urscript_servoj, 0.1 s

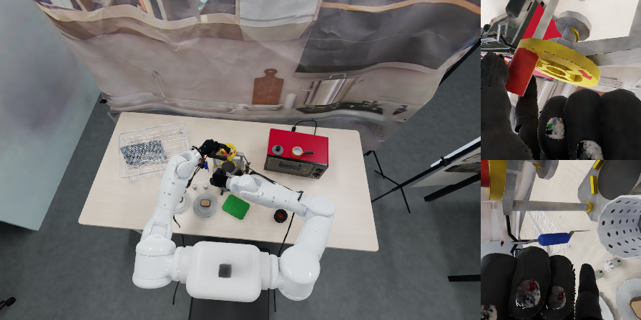R joints -28 -60 -2 -98 -102 -18 7, 459 73 152, 49 -14 -86, -25 -97 1, 84, tips -51 -97 195, -47 -220 195, -4 -127 90, 6 -125 86, 10 -127 69. L joints 68 -71 -77 -91 37 -19 -33, 522 56 261, -21 -79 -57, 97 -25 0, 16, tips -19 145 188, -16 163 178, -11 134 94, -1 132 79, 10 126 67. Camera -47 -36 1305, 46 2 -89, 7 -100 1
servoj([-0.4866, -1.0515, -0.0271, -1.7131, -1.7850, -0.3122, 0.1220]) # right
rq_move(13) # right
set_thumb([-0.051, -0.097, 0.195]) # right
set_index([-0.047, -0.220, 0.195]) # right
set_middle([-0.004, -0.127, 0.090]) # right
set_ring([0.006, -0.125, 0.086]) # right
set_little([0.010, -0.127, 0.069]) # right
servoj([1.1882, -1.2364, -1.3488, -1.5877, 0.6458, -0.3304, -0.5709]) # left
rq_move(209) # left
set_thumb([-0.019, 0.145, 0.188]) # left
set_index([-0.016, 0.163, 0.178]) # left
set_middle([-0.011, 0.134, 0.094]) # left
set_ring([-0.001, 0.132, 0.079]) # left
set_little([0.010, 0.126, 0.067]) # left

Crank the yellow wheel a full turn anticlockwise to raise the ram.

rq_move(8) # right
set_little([0.010, -0.126, 0.069]) # right
rq_move(255) # left
set_thumb([-0.020, 0.145, 0.188]) # left
set_index([-0.016, 0.164, 0.178]) # left
